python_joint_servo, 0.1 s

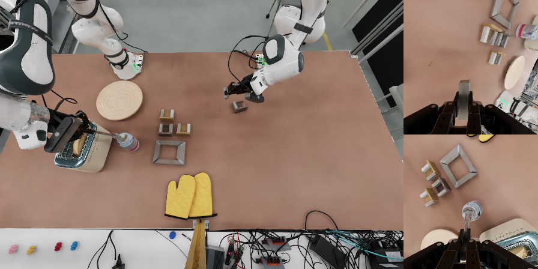R joints 36 18 -38 -88 21 92 -59, 590 -429 339, -16 17 -97, 81 -54 -23, 8. L joints -41 -11 5 -150 -65 139 6, 322 158 212, -12 -67 -73, 21 -74 64, 17. Camera 828 28 931, -35 -1 -94, 0 100 -1
right.servo_j([0.626, 0.307, -0.668, -1.543, 0.363, 1.608, -1.037])
right.gripper.move(0.008)
left.servo_j([-0.722, -0.194, 0.080, -2.612, -1.141, 2.426, 0.107])
left.gripper.move(0.017)

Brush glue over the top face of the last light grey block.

right.servo_j([0.633, 0.300, -0.668, -1.547, 0.358, 1.614, -1.030])
right.gripper.move(0.000)
left.servo_j([-0.683, -0.319, -0.013, -2.755, -0.855, 2.534, -0.195])
left.gripper.move(0.000)
